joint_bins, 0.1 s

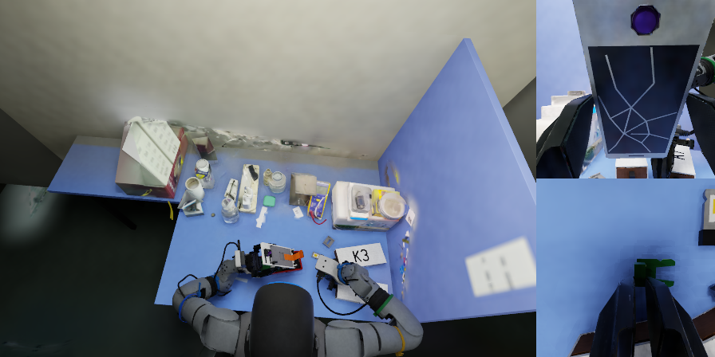R joints -21 -67 35 -31 24 53 40, 195 -167 35, 11 33 -94, 93 -36 -1, 7. L joints -30 53 -75 4 -73 -66 -46, 209 25 196, 17 -83 53, -98 -20 0, 64. Camera 6 42 1026, 50 2 -87, 8 -100 2

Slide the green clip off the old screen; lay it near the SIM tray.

128 128 129 129 127 127 128 7 128 128 128 128 128 128 128 161
